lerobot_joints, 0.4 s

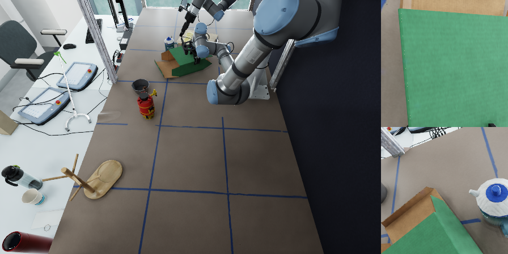R joints 42 -85 116 -57 97 77, 503 -310 200, 48 25 -84, -10 -94 -33, 87. L joints -22 -148 -76 -111 -101 -103, 407 -150 106, 14 -33 -94, 37 -86 35, 88. Camera 397 1103 1008, 1 -57 -82, -100 -3 1
{"right_j1.pos": 41.9, "right_j2.pos": -85.3, "right_j3.pos": 115.9, "right_j4.pos": -57.1, "right_j5.pos": 97.5, "right_j6.pos": 77.4, "right_grip.pos": 100, "left_j1.pos": -22.3, "left_j2.pos": -147.7, "left_j3.pos": -76.4, "left_j4.pos": -111.0, "left_j5.pos": -100.6, "left_j6.pos": -102.6, "left_grip.pos": 100}

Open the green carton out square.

{"right_j1.pos": 5.9, "right_j2.pos": -106.4, "right_j3.pos": 121.7, "right_j4.pos": -29.9, "right_j5.pos": 50.4, "right_j6.pos": 54.4, "right_grip.pos": 100, "left_j1.pos": -22.2, "left_j2.pos": -147.6, "left_j3.pos": -76.3, "left_j4.pos": -110.6, "left_j5.pos": -100.7, "left_j6.pos": -102.7, "left_grip.pos": 100}
